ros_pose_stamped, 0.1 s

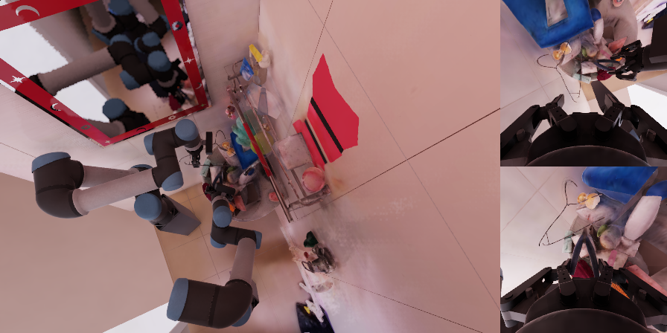R 296 166 135, 28 55 -78, 50 -78 -38, 56. L 326 300 312, -2 1 -100, -67 -74 0, 85. Camera 214 -149 1527, 19 20 -96, 72 -69 0
right_pose: {position: {x: 0.2958, y: 0.1660, z: 0.1348}, orientation: {x: -0.920, y: -0.213, z: -0.210, w: 0.252}}
right_gripper: {position: 0.0557}
left_pose: {position: {x: 0.3258, y: 0.3001, z: 0.3125}, orientation: {x: -0.934, y: 0.358, z: 0.011, w: 0.003}}
left_gripper: {position: 0.0849}

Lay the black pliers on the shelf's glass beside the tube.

right_pose: {position: {x: 0.3158, y: 0.1585, z: 0.1867}, orientation: {x: -0.914, y: -0.222, z: -0.229, w: 0.251}}
right_gripper: {position: 0.0155}
left_pose: {position: {x: 0.3258, y: 0.3001, z: 0.3124}, orientation: {x: -0.934, y: 0.358, z: 0.012, w: 0.003}}
left_gripper: {position: 0.0850}
